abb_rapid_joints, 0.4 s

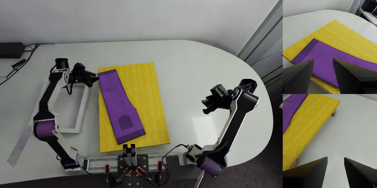R joints -37 71 75 -80 -33 -66, 235 -352 271, 49 31 -82, 55 -83 1, 31. L joints 5 107 81 -34 46 36, 444 196 194, 42 -70 -58, -75 -63 21, 36. Camera -100 -25 1004, 46 -3 -89, -5 -100 1
T_ROB_R: MoveAbsJ [-36.9,71.0,75.3,-79.6,-33.0,-66.1], vmax, fine, tool0;
T_ROB_R: g_MoveTo 30.6;
T_ROB_L: MoveAbsJ [4.6,106.5,81.5,-34.1,45.9,35.6], vmax, fine, tool0;
T_ROB_L: g_MoveTo 35.7;

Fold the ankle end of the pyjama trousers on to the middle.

T_ROB_R: g_MoveTo 31.3;
T_ROB_L: MoveAbsJ [2.0,122.5,104.1,-49.3,42.5,55.7], vmax, fine, tool0;
T_ROB_L: g_MoveTo 36.3;
